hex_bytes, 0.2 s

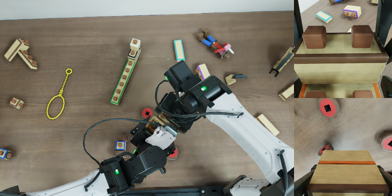R 59 729 202, -37 93 -5, 78 28 -56, 63. L 38 755 184, 38 48 79, 78 29 -56, 84. Camera 896, 0 94 35, 100 0 0

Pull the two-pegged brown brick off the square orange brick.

800800800800800800C277F78007F38007F380B18C
